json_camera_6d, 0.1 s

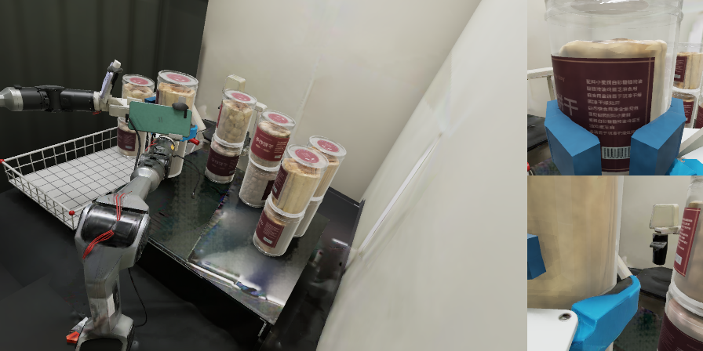R -292 -163 953, -14 -52 84, 95 17 26, 110. L -287 -205 913, 93 -2 37, 32 57 -76, 112. Camera 800, 29 -81 -51
{"right": {"position": [-0.292, -0.163, 0.953], "rotation": [0.279, -0.837, -0.471, 0.950, 0.170, 0.260], "gripper": 0.110}, "left": {"position": [-0.287, -0.205, 0.913], "rotation": [0.195, -0.821, -0.537, 0.318, 0.570, -0.757], "gripper": 0.112}}

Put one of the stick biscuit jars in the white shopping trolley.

{"right": {"position": [-0.323, -0.184, 0.955], "rotation": [0.286, -0.834, -0.472, 0.940, 0.148, 0.308], "gripper": 0.085}, "left": {"position": [-0.320, -0.221, 0.914], "rotation": [0.204, -0.806, -0.556, 0.360, 0.590, -0.723], "gripper": 0.085}}
